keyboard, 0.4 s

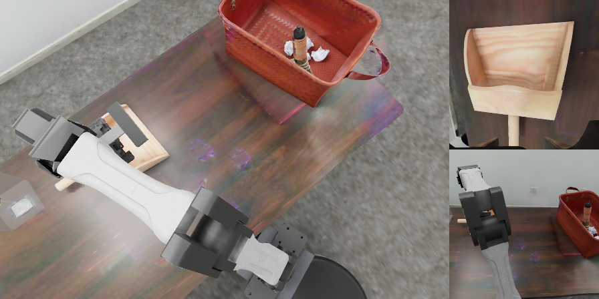R -299 636 125, -13 97 22, 62 25 -74, 57. Camera 757, 0 97 25, 100 0 0

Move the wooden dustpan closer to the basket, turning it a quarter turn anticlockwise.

> a31 f8 s6 k1 x1
